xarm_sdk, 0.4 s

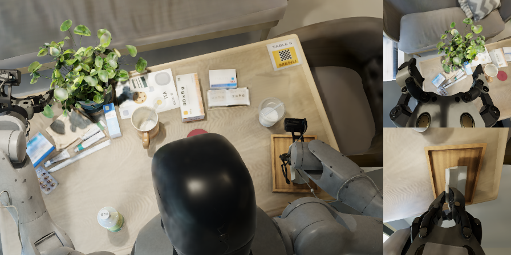R 250 -371 92, 22 -6 -97, -27 -96 0, 8. L 559 359 381, 80 -18 -57, -24 -97 -3, 121. Camera -34 44 1607, 29 -7 -95, -24 -97 0
right.set_servo_cartesian([250.4, -370.9, 91.9, 179.9, -13.0, -15.9])
right.set_gripper_position(54)
left.set_servo_cartesian([559.3, 359.5, 381.0, -177.2, -54.9, -16.5])
left.set_gripper_position(850)

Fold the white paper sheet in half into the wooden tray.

right.set_servo_cartesian([250.4, -380.6, 69.4, 180.1, -13.1, -15.6])
right.set_gripper_position(0)
